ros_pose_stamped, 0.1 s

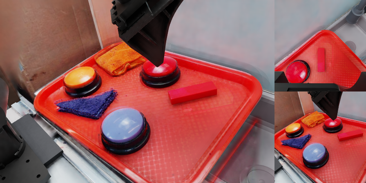R 251 -122 125, 43 -31 -85, -58 -81 0, 51. Camera 25 -375 327, 45 63 -63, 72 -68 -16
pose: {position: {x: 0.2506, y: -0.1222, z: 0.1250}, orientation: {x: 0.914, y: -0.295, z: 0.264, w: 0.085}}
gripper: {position: 0.0508}

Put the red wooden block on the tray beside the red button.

pose: {position: {x: 0.2485, y: -0.1203, z: 0.1265}, orientation: {x: 0.918, y: -0.296, z: 0.252, w: 0.082}}
gripper: {position: 0.0504}
